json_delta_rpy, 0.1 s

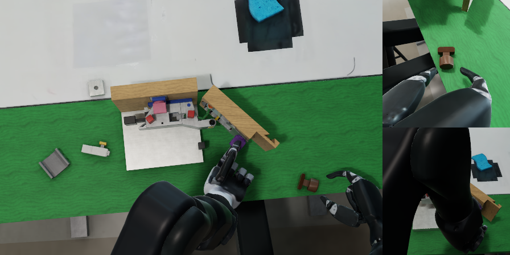R 310 -272 41, 26 66 -70, 93 -37 -1, 40, tips 6 92 173, 8 150 188, -6 94 121, -25 98 124, -43 98 120. L 413 -78 111, 90 -44 -5, -1 9 -100, 9, tips 5 120 162, 5 156 166, 14 113 108, 34 116 106, 51 119 104. Camera 306 23 1218, 13 -1 -99, -5 -100 0

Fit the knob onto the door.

{"right": {"position": {"x": 1.9, "y": 5.0, "z": -3.4}, "grip": 0.61, "thumb": {"thumb_x": 0.0, "thumb_y": -1.6, "thumb_z": 0.5}, "index": {"index_x": -0.1, "index_y": 3.2, "index_z": 0.1}}, "left": {"grip": 0.00}}
